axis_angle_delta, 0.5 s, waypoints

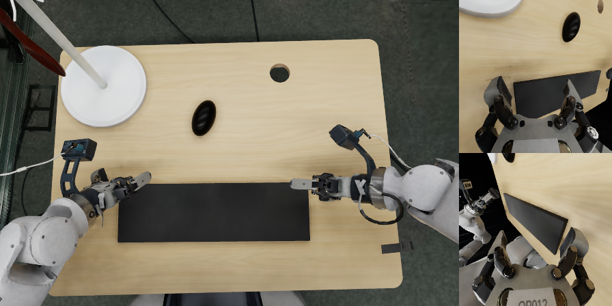R 391 -179 75, 11 78 -61, 0 -62 -79, 111. L 419 199 65, 53 -38 -76, -1 -90 44, 109. Camera 313 -27 873, 19 1 -98, -1 -100 -1

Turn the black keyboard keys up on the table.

right position: 0.0 0.0 0.0; gripper: 11.0
left position: -0.5 0.7 -0.8; rotation: -0.63 -0.12 0.77 1.5; gripper: 11.0
